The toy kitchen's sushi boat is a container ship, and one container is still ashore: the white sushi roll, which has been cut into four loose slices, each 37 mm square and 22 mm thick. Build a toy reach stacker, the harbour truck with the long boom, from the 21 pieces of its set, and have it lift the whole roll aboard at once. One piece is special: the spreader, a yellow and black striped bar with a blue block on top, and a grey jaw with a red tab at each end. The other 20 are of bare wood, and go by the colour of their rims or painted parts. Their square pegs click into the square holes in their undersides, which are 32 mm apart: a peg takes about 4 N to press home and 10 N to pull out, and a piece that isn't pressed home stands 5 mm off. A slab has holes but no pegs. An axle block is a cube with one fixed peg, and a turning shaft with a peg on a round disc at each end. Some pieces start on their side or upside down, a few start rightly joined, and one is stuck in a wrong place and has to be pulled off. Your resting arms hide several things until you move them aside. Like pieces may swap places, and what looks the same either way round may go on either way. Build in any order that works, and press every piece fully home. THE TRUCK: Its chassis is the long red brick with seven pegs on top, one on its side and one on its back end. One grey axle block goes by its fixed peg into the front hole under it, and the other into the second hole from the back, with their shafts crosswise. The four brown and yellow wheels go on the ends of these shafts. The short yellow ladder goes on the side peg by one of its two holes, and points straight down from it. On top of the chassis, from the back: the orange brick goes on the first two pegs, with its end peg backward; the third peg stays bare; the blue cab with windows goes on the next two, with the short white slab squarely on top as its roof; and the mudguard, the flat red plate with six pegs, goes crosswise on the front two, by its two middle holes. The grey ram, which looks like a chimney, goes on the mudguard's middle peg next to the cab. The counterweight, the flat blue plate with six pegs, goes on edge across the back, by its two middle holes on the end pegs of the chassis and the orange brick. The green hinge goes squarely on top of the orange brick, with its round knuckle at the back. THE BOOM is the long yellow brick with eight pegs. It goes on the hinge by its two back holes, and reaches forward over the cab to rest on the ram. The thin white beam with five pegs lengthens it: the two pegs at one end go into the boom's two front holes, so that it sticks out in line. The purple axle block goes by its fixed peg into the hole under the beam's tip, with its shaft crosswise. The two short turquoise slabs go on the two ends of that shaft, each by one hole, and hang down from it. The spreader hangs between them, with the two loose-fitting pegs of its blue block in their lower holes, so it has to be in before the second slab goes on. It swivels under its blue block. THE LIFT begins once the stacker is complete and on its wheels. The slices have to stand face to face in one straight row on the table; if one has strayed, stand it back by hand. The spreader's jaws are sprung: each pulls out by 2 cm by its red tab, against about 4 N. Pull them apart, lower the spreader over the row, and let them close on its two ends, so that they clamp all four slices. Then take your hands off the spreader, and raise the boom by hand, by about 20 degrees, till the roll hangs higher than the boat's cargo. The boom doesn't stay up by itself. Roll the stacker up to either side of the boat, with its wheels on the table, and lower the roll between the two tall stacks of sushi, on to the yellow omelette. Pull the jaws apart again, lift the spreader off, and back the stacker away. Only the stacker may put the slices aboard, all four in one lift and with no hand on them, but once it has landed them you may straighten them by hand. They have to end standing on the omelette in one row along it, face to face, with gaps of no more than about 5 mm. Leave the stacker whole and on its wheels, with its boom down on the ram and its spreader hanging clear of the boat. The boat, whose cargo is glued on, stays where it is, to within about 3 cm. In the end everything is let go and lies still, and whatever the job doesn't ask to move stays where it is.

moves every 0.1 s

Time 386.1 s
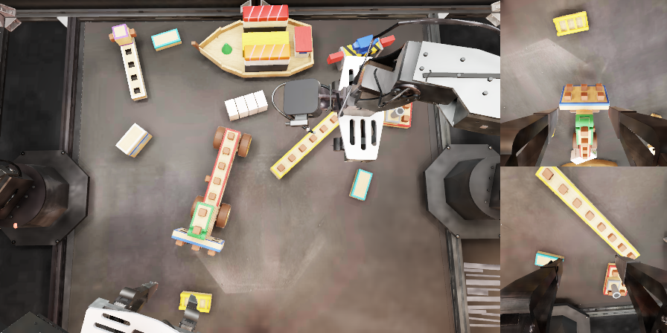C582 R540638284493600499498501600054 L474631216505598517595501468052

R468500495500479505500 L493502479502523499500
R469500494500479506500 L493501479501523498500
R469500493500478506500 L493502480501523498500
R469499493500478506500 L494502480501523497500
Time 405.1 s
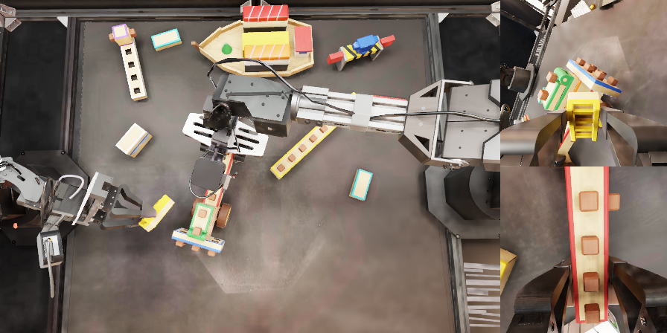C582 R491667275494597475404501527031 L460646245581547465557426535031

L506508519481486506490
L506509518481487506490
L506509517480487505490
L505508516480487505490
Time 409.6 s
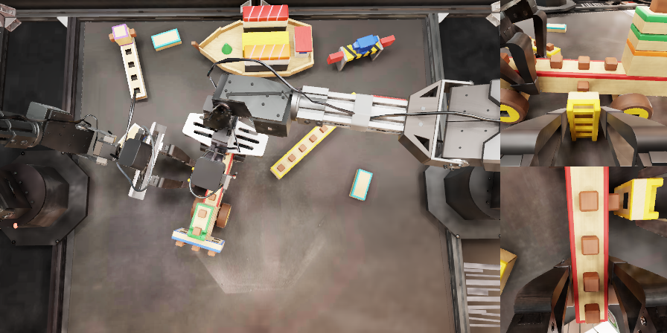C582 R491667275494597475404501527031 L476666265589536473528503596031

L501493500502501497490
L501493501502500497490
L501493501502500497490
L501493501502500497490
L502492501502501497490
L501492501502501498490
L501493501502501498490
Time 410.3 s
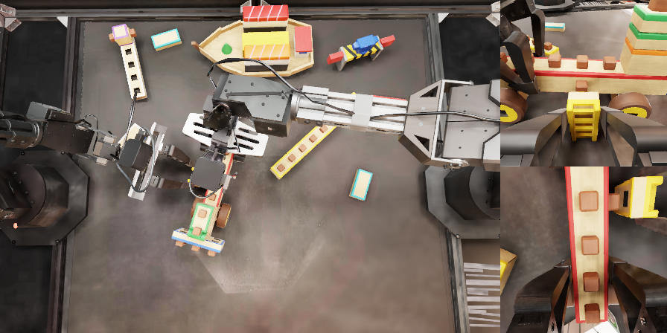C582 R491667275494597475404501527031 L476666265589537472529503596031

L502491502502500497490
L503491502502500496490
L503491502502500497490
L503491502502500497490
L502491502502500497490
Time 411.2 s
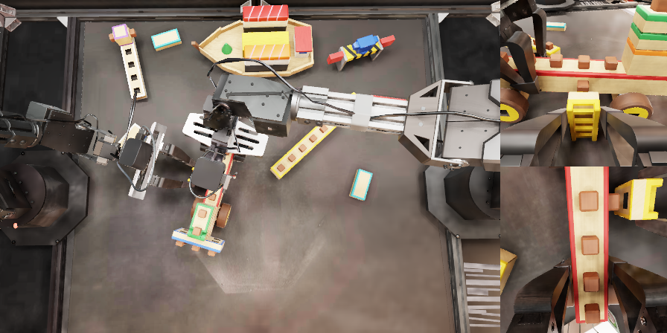C582 R491667275494597475404501527031 L476666265589537473528503596031

L502491501502501497490
L502492501502500497490
L502492502502500496490
L502491501502500496490
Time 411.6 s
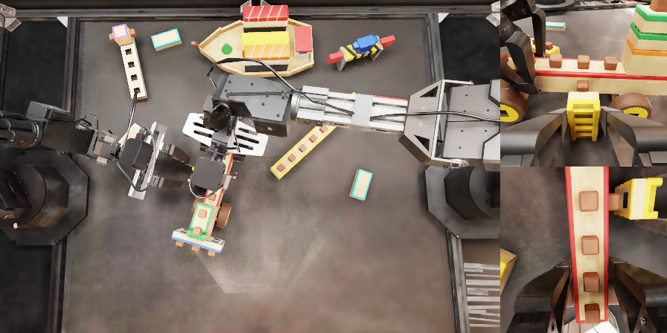C582 R491667275494597475404501527031 L476666265589537472528503596031

L502492501502500497490
L501493501502500497490
L501493501502501497490
L501493501502501497490
L502492501502500497490
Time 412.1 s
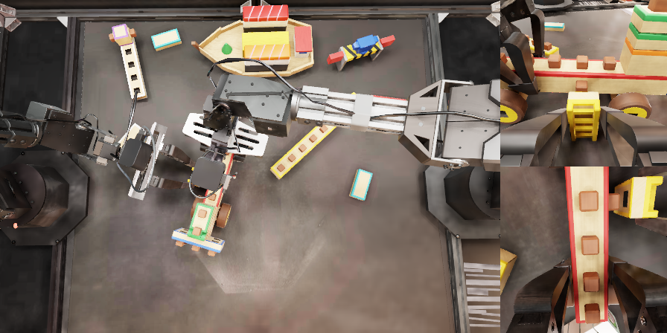C582 R491667275494597475404501527031 L476666265589537472529503596031

L502492502502500497490
L502492502502500497490
L502492502502500497490
L502492502502500497490
L502492501502500496490
L502492501502500496490
L502492501502500497490
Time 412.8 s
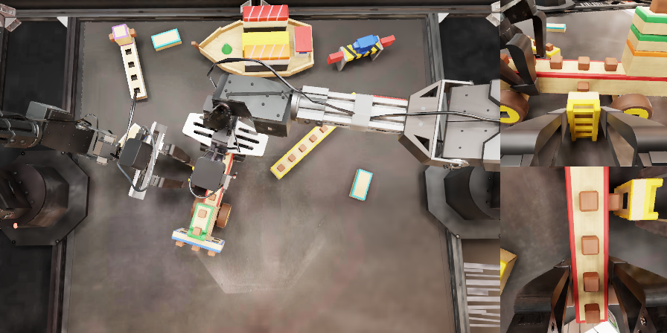C582 R491667275494597475404501527031 L476665265589537473528503596031

L501493501502500497490
L501493500502500497490
L502491500503501497490
L502490499503501497490
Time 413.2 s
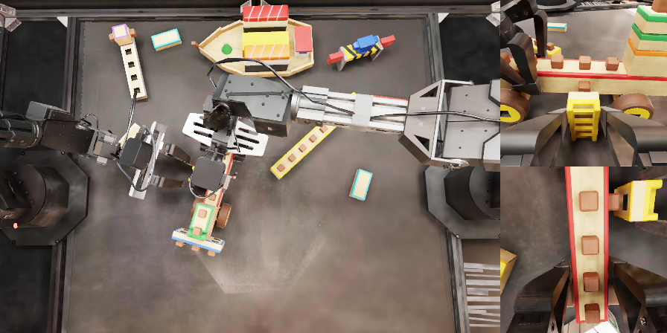C582 R491667275494597475404501527031 L476665265589537473528502596031

L502489499504501496490
L503488499504500496490
L503488500505500496490
L502488499505500496490
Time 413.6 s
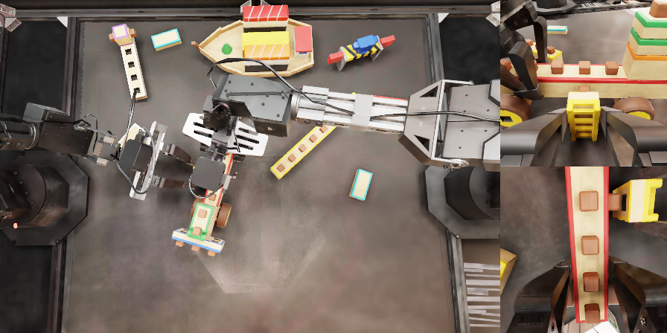C582 R491667275494597475404501527031 L477664265589537474528500596031

L501490500504500497490
L500492499503500497490
L499493499502501497490
L499493498502501497490
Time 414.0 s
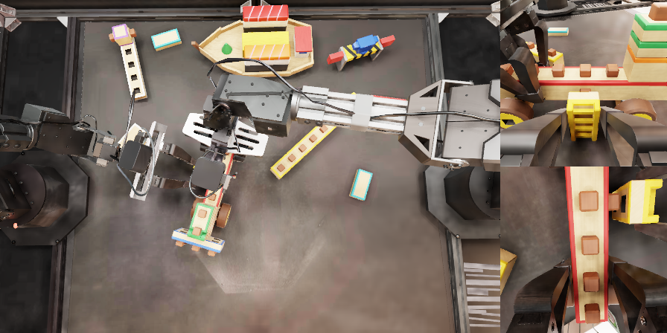C582 R491667275494597475404501527031 L477663266590537475528498596031

L500493499502501497490
L500493499
L500493499
L500493499
L500493499
L500493499
L500493499
L500493499
L499494499
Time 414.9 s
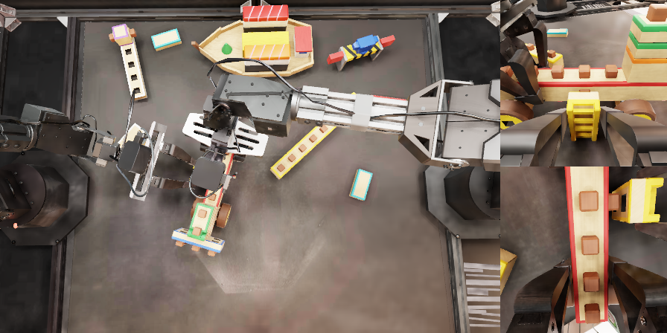C582 R491667275494597475404501527031 L478663265590536475528497596031

L499495499
L500495499
L499495499
L499495499
L499495499
L500495500
L500495500
L500497500
L500497500
L500497500
L500497500
L500497500
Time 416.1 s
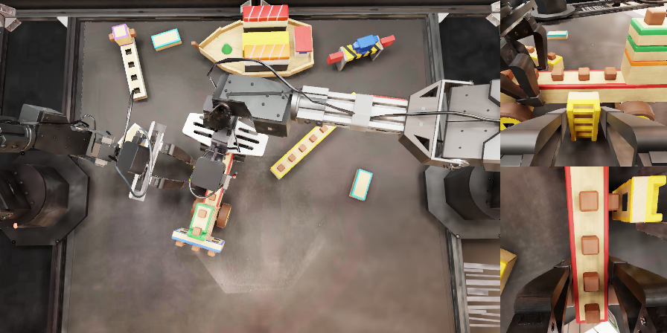C582 R491667275494597475404501527031 L478662265590536475528496596031

L499498500
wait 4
L501500501
L501501500
L502502500
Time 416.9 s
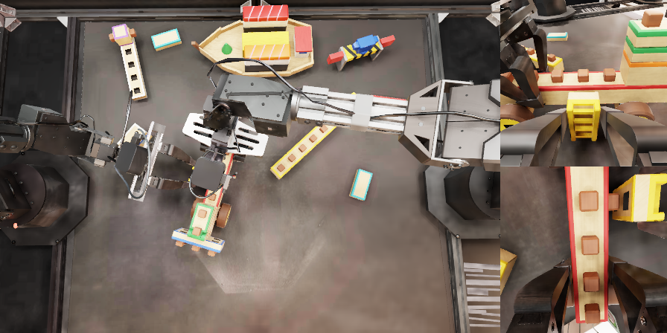C582 R491667275494597475404501527031 L477662265590535475528495596031

L502504500
L502504499
L501503499
L501503499
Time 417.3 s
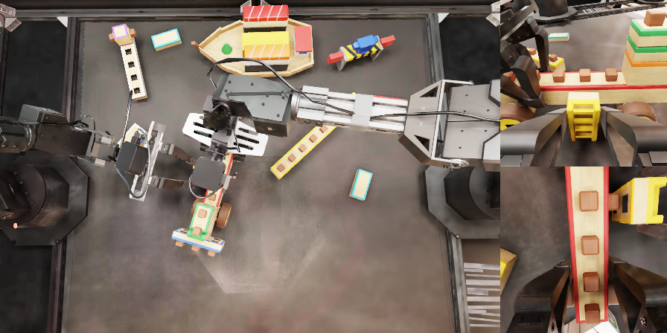C582 R491667275494597475404501527031 L478662266591535476528495596031

L501502498
L501502498
L501502498
L501503498
L501503499
L501502499
L501502498
L501502498
L501502499
L501503498
L501503498
L501502498
L501502498
L501503499
L501503499
L501502498
L501502498
L501503499
L501503499
L501502498
L501502498
L501503499
L500504498497501501490
L499505498496501502490
L499505499496500501490
L500504501
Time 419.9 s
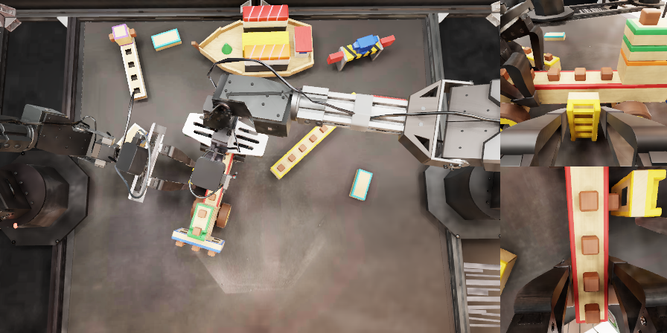C582 R491667275494597475404501527031 L477662264590534473529498596031

L501503502
L502503502
L503503502
L504502501
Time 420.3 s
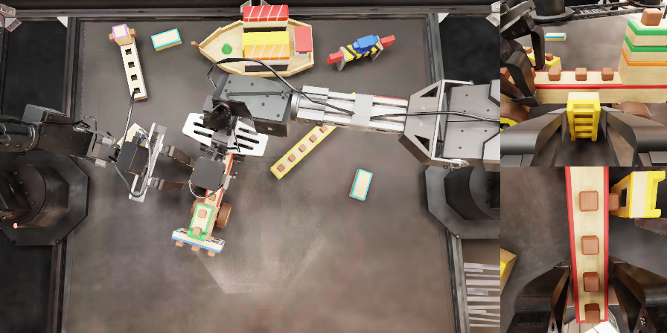C582 R491667275494597475404501527031 L477663264590534474529498596031

L503503501
L503503500
L503503500
L503502500
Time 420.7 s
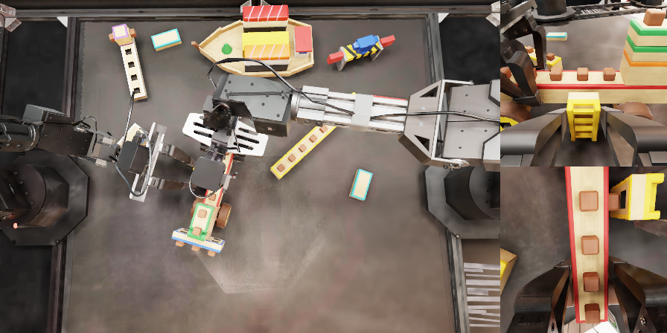C582 R491667275494597475404501527031 L478663265590534474528499596031

L503503500
L502503499
L502502500
L502502500
L502502500
L502502500
L502502500
L502502500
L502502500
L502502499
L502502499
L502502499
L502501500
L502501500
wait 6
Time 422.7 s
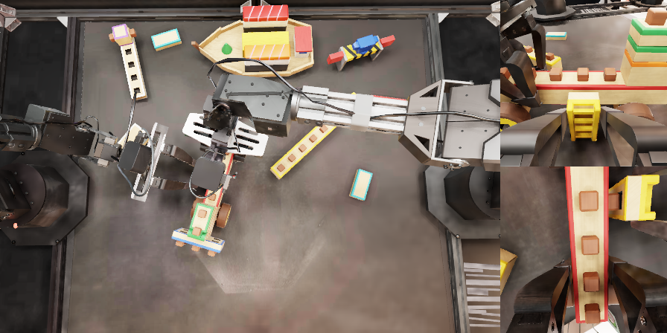C582 R491667275494597475404501527031 L478663265590534474528499596031

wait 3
L498501501
L496501502
L496501503
L497501503
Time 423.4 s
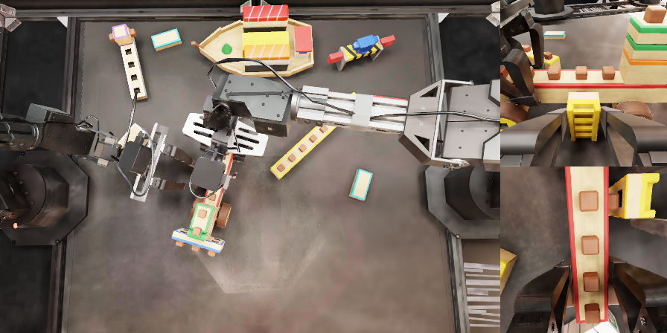C582 R491667275494597475404501527031 L478663264590534473529499596031

L498501503
L499500502
L500500502
L501500502
L501500502
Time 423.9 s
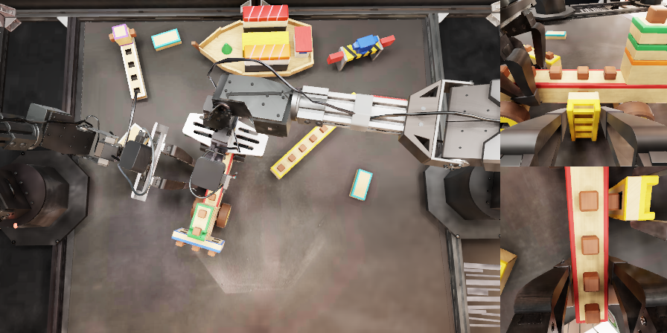C582 R491667275494597475404501527031 L478663265590534473529499596031

hold
hold
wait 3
L497500501501500499490
L495501502502500498490
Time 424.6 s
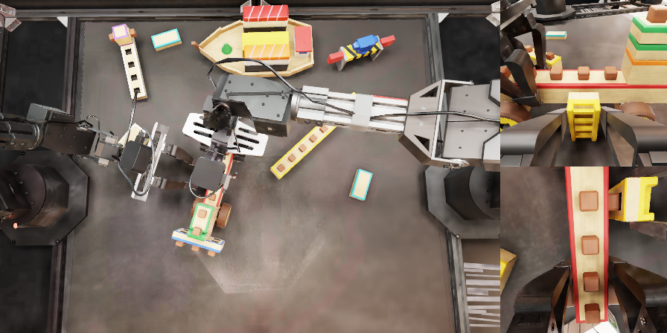C582 R491667275494597475404501527031 L478663265590534473529498596031

L495501503
L495501502
L497502501
L498502500
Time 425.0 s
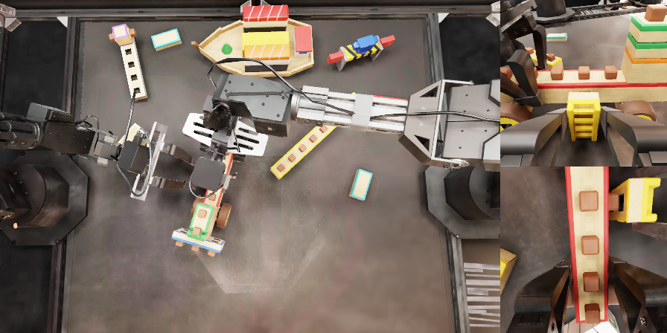C582 R491667275494597475404501527031 L478663265591533474529497596031

L499501499
L500501499
hold
L499501498
